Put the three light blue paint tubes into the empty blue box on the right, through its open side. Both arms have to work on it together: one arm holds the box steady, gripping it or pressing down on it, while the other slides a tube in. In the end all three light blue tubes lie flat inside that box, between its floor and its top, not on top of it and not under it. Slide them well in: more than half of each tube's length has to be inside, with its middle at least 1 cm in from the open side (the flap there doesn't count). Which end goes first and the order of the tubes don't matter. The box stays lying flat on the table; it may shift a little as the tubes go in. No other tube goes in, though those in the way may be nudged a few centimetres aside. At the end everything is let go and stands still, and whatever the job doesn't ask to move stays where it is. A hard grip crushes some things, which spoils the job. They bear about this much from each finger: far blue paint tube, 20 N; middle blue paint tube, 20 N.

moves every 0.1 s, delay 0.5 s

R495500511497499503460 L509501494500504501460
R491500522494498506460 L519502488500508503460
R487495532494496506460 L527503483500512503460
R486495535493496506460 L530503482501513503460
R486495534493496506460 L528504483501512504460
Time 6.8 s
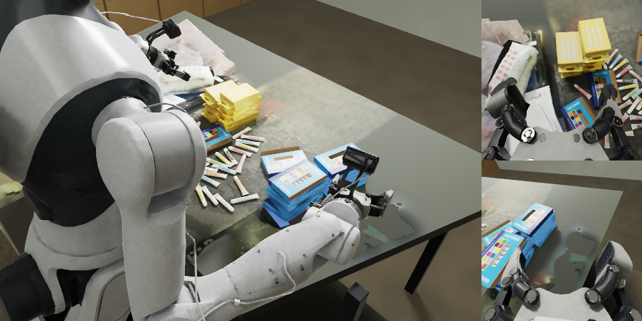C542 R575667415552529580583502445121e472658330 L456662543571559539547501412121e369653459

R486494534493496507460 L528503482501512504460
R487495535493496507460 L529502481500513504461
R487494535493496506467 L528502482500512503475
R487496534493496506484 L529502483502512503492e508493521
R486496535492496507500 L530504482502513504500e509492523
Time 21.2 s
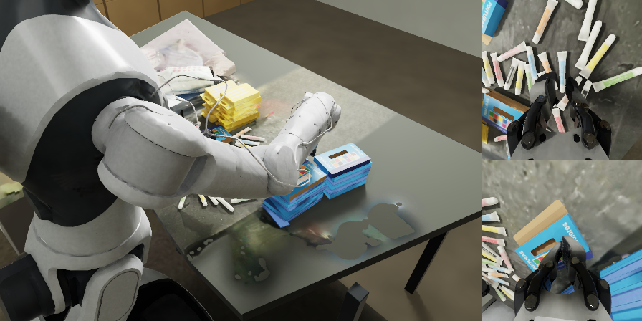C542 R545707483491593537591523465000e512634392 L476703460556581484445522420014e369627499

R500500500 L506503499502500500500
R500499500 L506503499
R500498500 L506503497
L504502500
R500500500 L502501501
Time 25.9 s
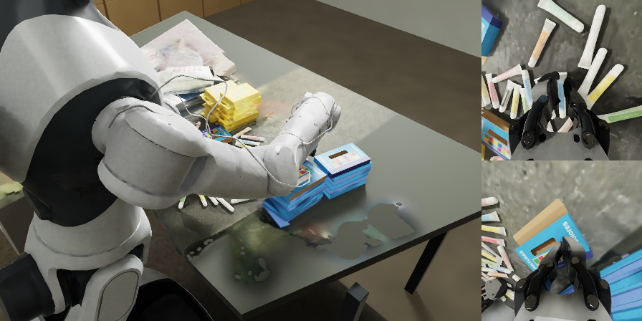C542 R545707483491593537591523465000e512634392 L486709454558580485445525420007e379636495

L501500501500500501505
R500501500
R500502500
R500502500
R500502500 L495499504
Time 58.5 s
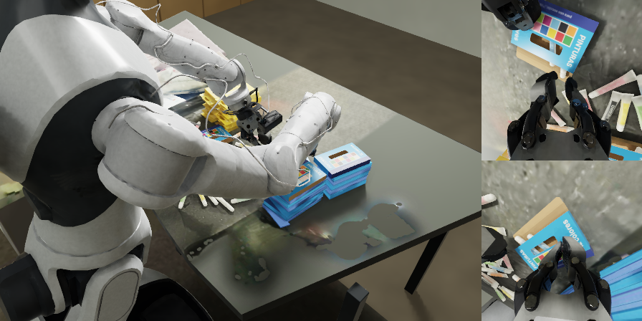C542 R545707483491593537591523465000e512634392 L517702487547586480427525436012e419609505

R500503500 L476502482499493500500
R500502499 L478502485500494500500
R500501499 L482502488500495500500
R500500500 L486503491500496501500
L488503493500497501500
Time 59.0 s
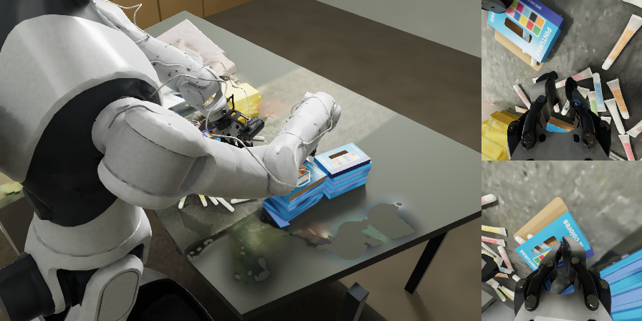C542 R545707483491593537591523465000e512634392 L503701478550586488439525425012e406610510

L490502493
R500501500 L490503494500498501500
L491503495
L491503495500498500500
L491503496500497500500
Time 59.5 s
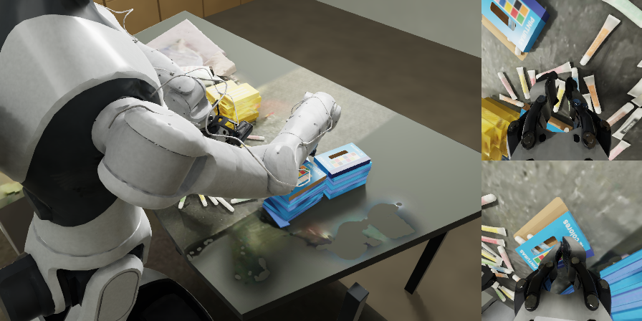C542 R545707483491593537591523465000e512634392 L496701474551586493447525419012e400612510

L491503495
L494502497
L496502499
R500502499 L498502499
L498503499
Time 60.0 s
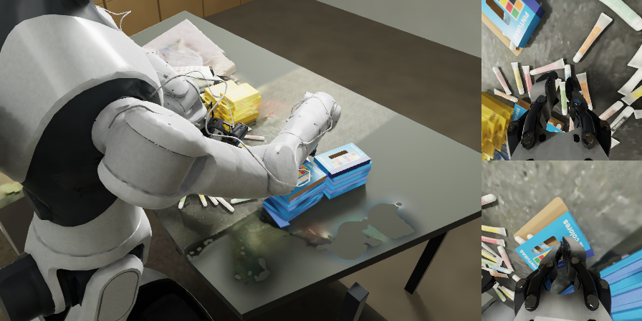C542 R545707483491593537591523465000e512634392 L492702472551586496450525417012e398613510

L498502499
L498502499
L499501500
hold
hold
hold
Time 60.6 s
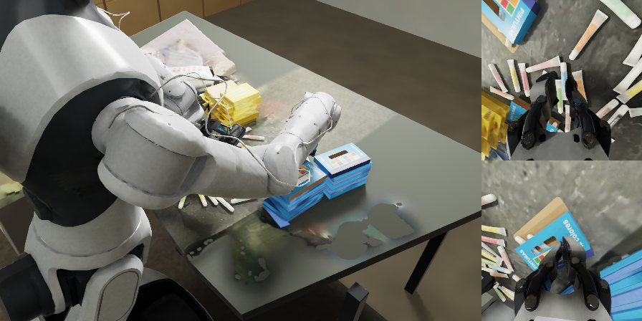C542 R545707483491593537591523465000e512634392 L491702471551586496450525417012e397613510

L504502498501501500500
L508503496501502500500
L508504496501502500500
L505502500
L504503500500501500500
L505504499500502500500
L505505498
L505505498501501500500
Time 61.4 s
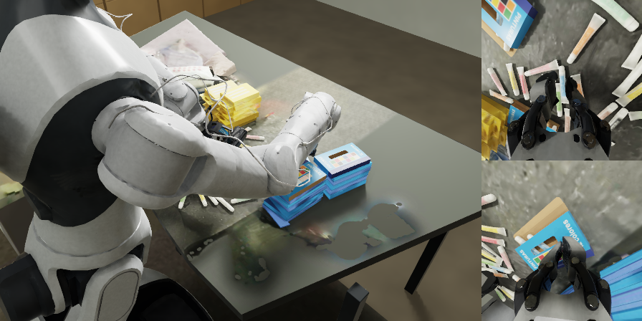C542 R545707483491593537591523465000e512634392 L493703469551586495448526418012e399614510

L504504499
L502502500
hold
hold
R500502500
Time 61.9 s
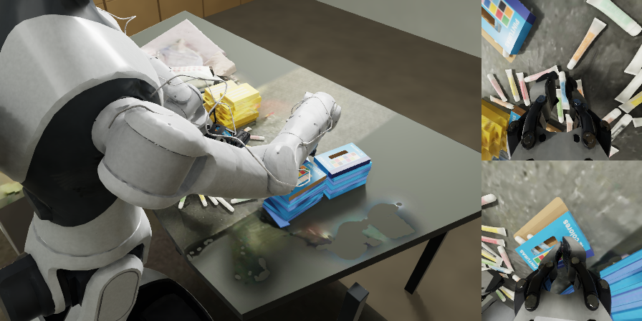C542 R545707483491593537591523465000e512634392 L495705468551586495447526420012e401615509

R500502500
R500501499
R500500499
L500502499
L501503499
R500502500 L501504499
R500503500 L501504500
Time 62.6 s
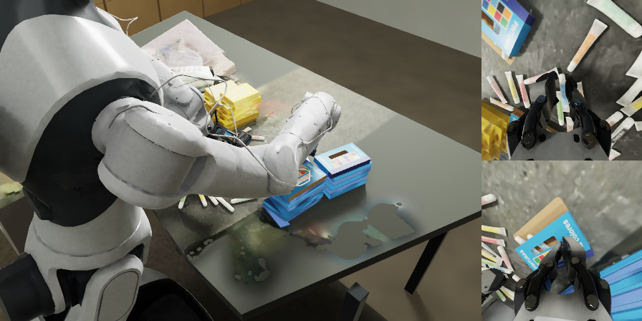C542 R545707483491593537591523465000e512634392 L495705468550586495446527420012e402615508

R500503499 L501504499
R500501499 L501504499
R500500499 L501503499
L500502500
L500502500
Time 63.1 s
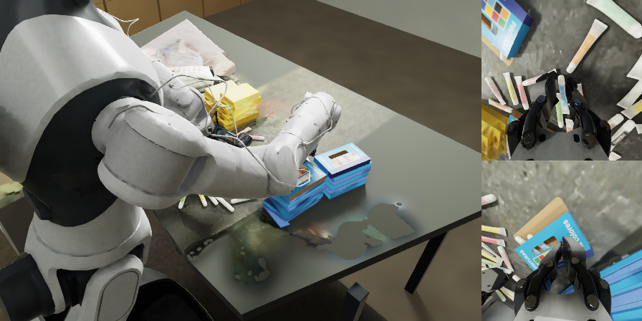C542 R545707483491593537591523465000e512634392 L496707468550586495446527420012e403616508

R500502500 L500502500
R500502500 L500502500
R500502499 L500502500
R500501499 L500502500
L500502500
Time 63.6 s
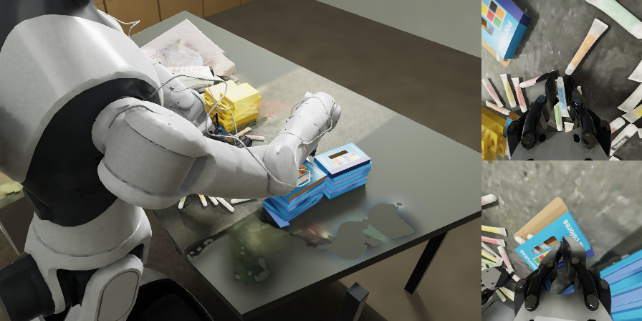C542 R545707483491592537591523465000e512634392 L496708468550586495446527420012e403617507

R500500500 L500502500
L500502500
L500503501
R500501500 L500500500
L500500500
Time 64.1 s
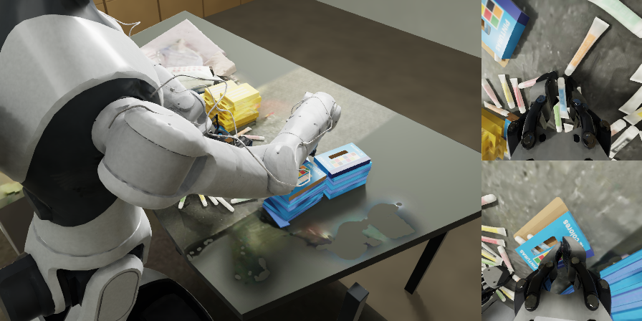C542 R545707483491593537591523465000e512634392 L496709468550586495446527420012e404617507

L500499500
L500498500
hold
hold
L499499501500496500500
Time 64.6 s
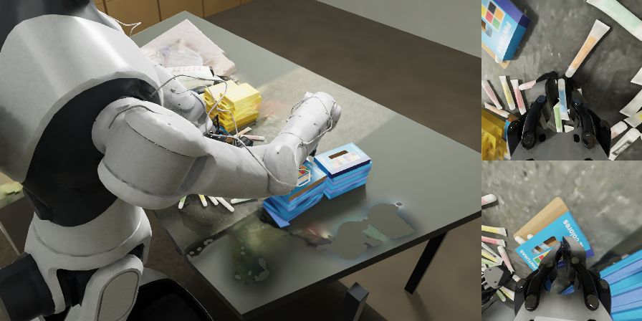C542 R545707483491593537591523465000e512634392 L497709468551586495446527420012e404617507

L498499502499493500500
L499499499499495499495
L500499499500498499495
hold
hold
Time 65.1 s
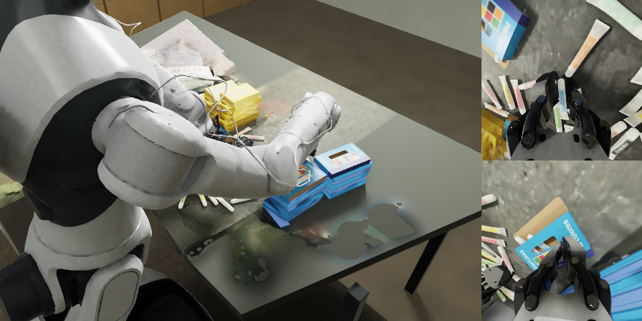C542 R545707483491593537591523465000e512634392 L496709468551586497449527418012e404617507

hold
hold
hold
hold
hold
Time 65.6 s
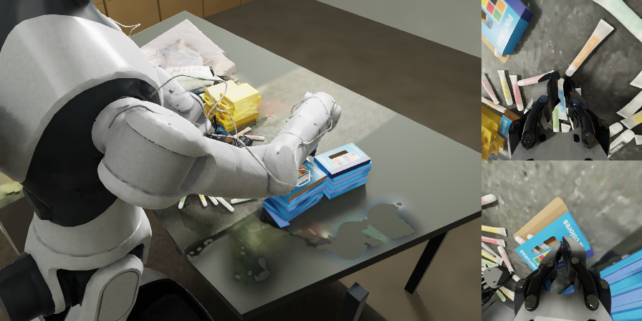C542 R545707483491593537591523465000e512634392 L496709468552586498452527416006e404617507

hold
L503488504500501500500
L507476506500503500500
L519478515500506499500
L527488522501508498500
L530494529502507498500
L520495519501504499500
L520496520501504498500e507501498
L524498521500508498500e511502496
L528498527500508498500
L519498519501505499500
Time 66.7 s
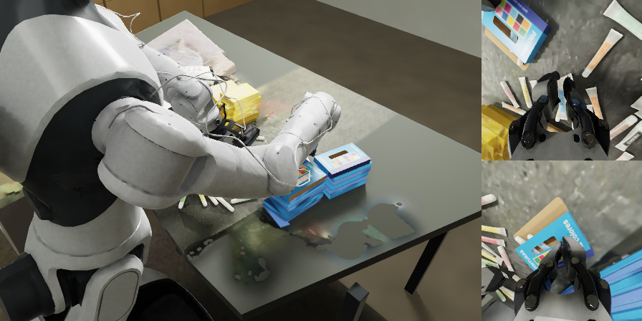C542 R545707483491593537591523465000e512634392 L504702474551586492443527423006e406614508

L521499519501504499500
L524502516500507499500
L524503520501505499500
L519503516501504499500
L513502511501503499500
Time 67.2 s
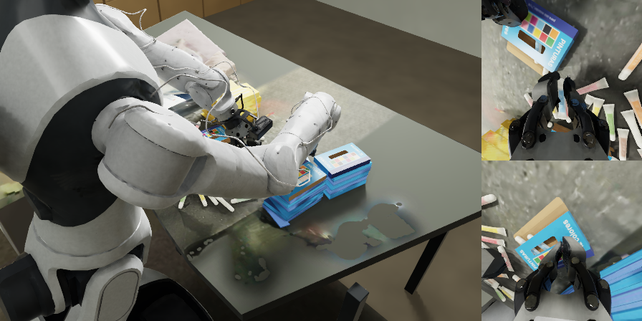C542 R545707483491593537591523465000e512634392 L514701484552584487435529430006e412613506

L510502509501503500500
L509502507
R500500499 L509501507501502500500
L508501506
R500501500 L507501506500502499500
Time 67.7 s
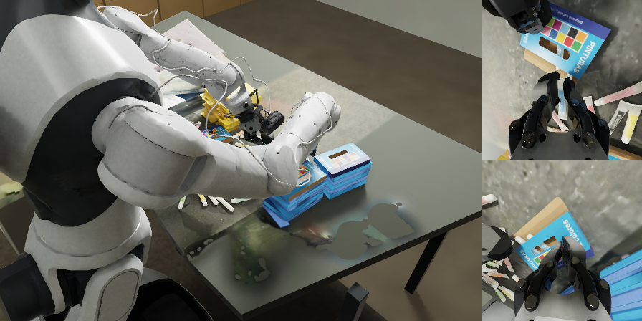C542 R545707483491593537591523465000e512634392 L525703490552583481429531437006e422613502

R500502500 L506501505
L506502506501501500500
R500501499 L505502504
R500499499 L503501502
L500500502
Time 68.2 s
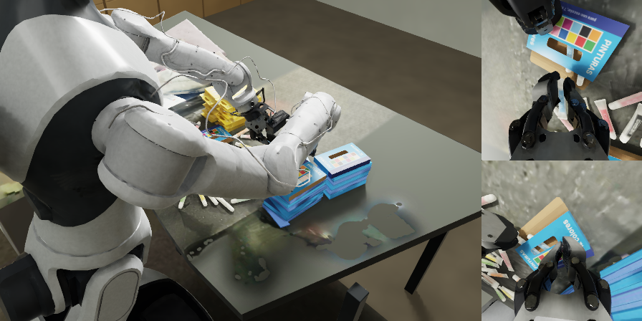C542 R545707483491593537591523465000e512634392 L529704493552583479427531440006e426613499

hold
R500501500
R500502500
R500502500
hold
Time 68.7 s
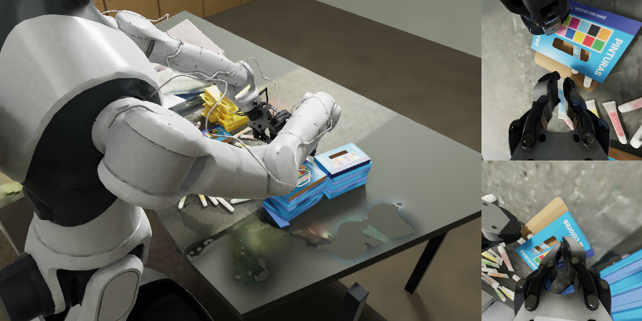C542 R545707483491593537591523465000e512634392 L530704494552583480426532440006e429614496

R501501500 L506501497500503499500
R501500500 L511503494500505498500
R500499500 L509507494
L505510496
L501510497499500499500
R500500500 L500508498
R500501500 L498506500
R500502500 L499503499
R500503500 L499502500499500500510
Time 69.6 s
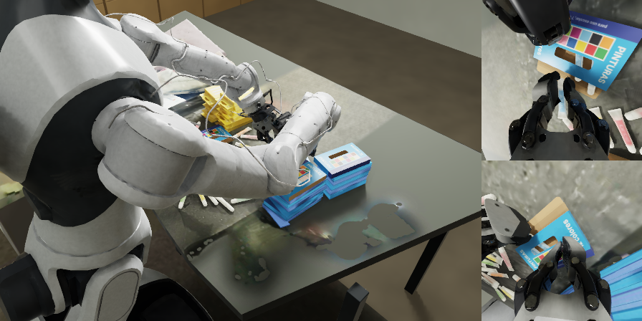C542 R545707483491593537591523465000e512634392 L534706492553582477424533444006e433615493

R500503500 L499502500499500500510
R500501500 L499502500500500500506
R500500499 L499502499
R500499500
hold
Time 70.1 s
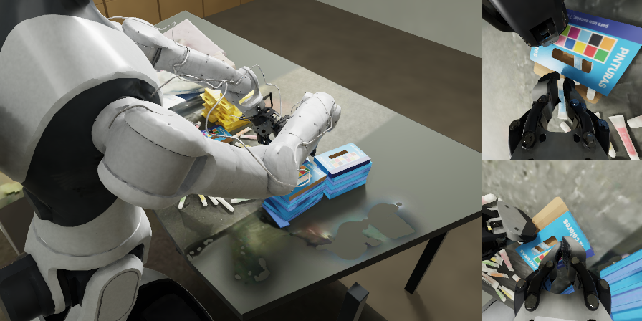C542 R545707483491593537591523465000e512634392 L534707491554581476424534444009e433616491

R500500500 L496500504499500500500
R500501500 L493500508498501499500
R500502500 L490500512
L491500513
L492499510499500499500
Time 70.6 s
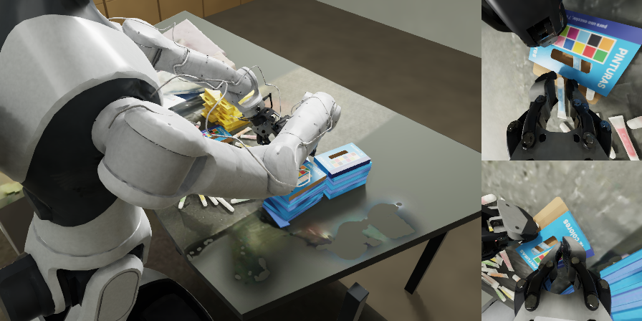C542 R545707483491593537591523465000e512634392 L534708491554581476424533444014e433616492

R500501500 L495499506
R500500500 L497499505
R500499500 L498499504
L496499506
L496500506
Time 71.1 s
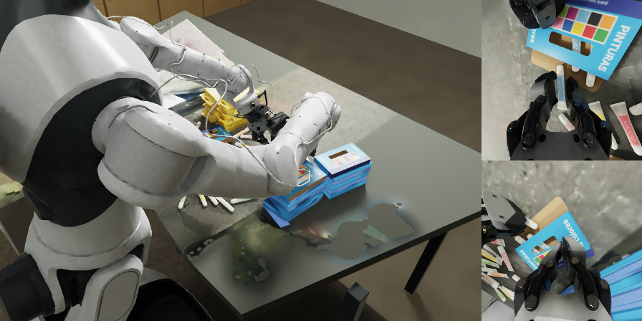C542 R545707483491593537591523465000e512634392 L530708496554580474424533444014e431616494

R500501500 L496500506
L498499504
R500502500 L499499503
R500503500
R500503500
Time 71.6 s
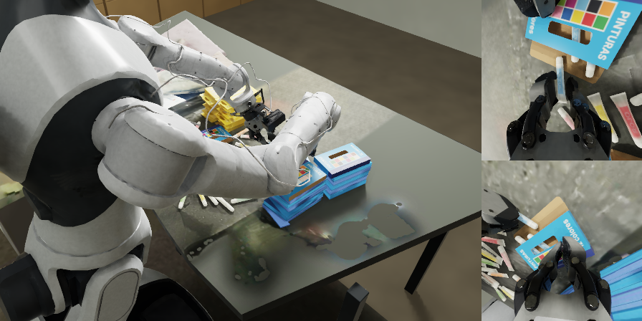C542 R545707483491593537591523465000e512634392 L527708499555579473424533443014e429616495

R500502499
R500500499
hold
hold
R500502500
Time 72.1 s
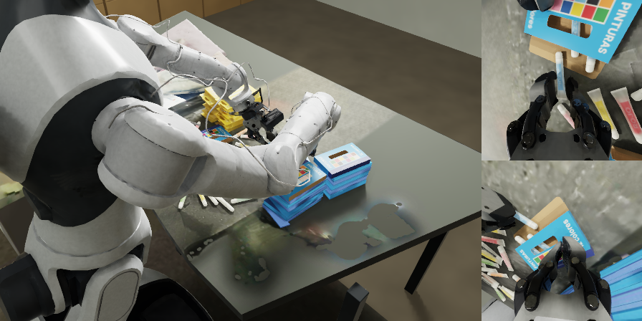C542 R545707483491593537591523465000e512634392 L527708499555579473425533443014e429616496

R500502500
R500502499
L500500500500500500495
R500501500 L500500500500500500495
L500501500500500500493
R500500499
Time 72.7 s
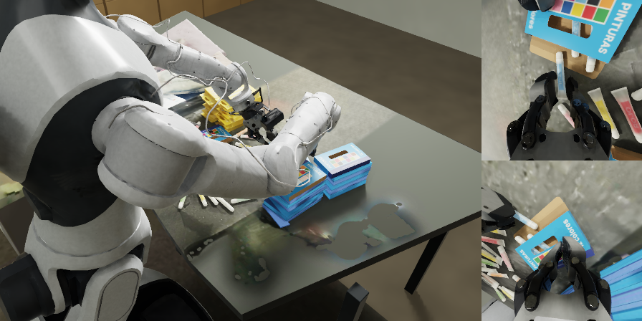C542 R545707483491593537591523465000e512634392 L527708500555579473425533443014e429616496

hold
hold
R500502500
R500502500
R500502500
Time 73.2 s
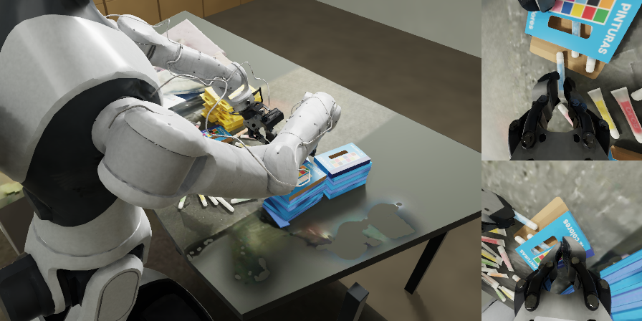C542 R545707483491593537591523465000e512634392 L527708500555579473425533443005e429616496

hold
R500500500 L501500499
R500499500 L502498498
L506498493
L510498489
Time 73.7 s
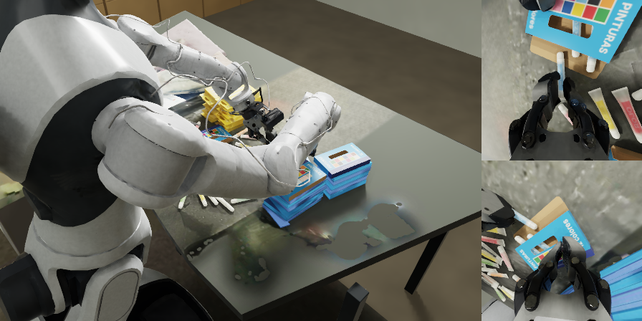C542 R545707483491593537591523465000e512634392 L527708500555579473425533443005e429616496

R500501500 L513498485
R500502500 L513499485
R500502500 L510500487
R500502500 L507500490
R500502500 L505500495
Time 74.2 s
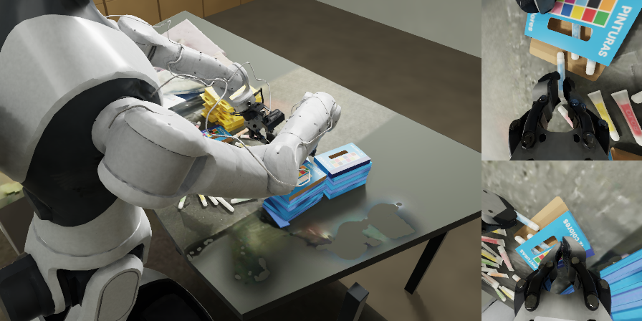C542 R545707483491593537591523465000e512634392 L529708497555580474424533444005e430616494

R500501500 L505499496
R500500500 L503499498
R500499500
L500500501499500500510
L500500501499500500510
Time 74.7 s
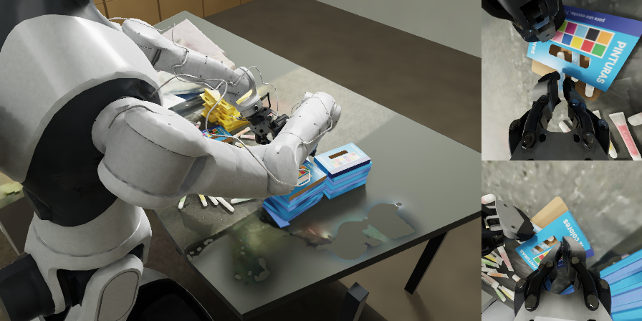C542 R545707483491593537591523465000e512634392 L533708491554580473424533444005e433617491

R500501500 L500500500500500500507
R500502500
R500503500
R500503500
R500501499
